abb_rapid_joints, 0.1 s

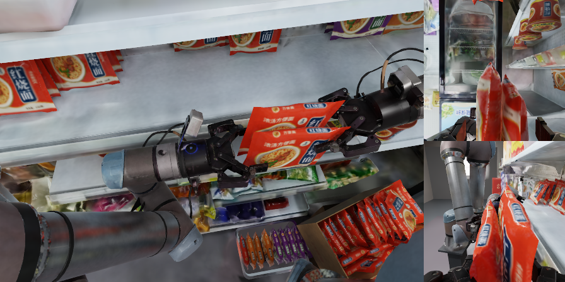R joints 58 -94 102 -36 -48 20, 362 -167 108, -20 92 -35, 98 21 1, 68. L joints 41 -76 140 -244 -119 0, 339 -71 86, 22 -98 2, 98 22 -1, 87. Camera 73 1 511, 54 7 -84, 6 -100 -4
T_ROB_R: MoveAbsJ [57.5,-93.8,102.4,-36.1,-47.8,19.8], vmax, fine, tool0;
T_ROB_R: g_MoveTo 67.6;
T_ROB_L: MoveAbsJ [40.9,-76.4,140.0,-244.1,-118.5,0.1], vmax, fine, tool0;
T_ROB_L: g_MoveTo 87.2;

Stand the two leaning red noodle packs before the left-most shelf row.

T_ROB_R: g_MoveTo 28.7;
T_ROB_L: MoveAbsJ [49.2,-84.6,145.8,-237.0,-126.6,3.4], vmax, fine, tool0;
T_ROB_L: g_MoveTo 87.6;
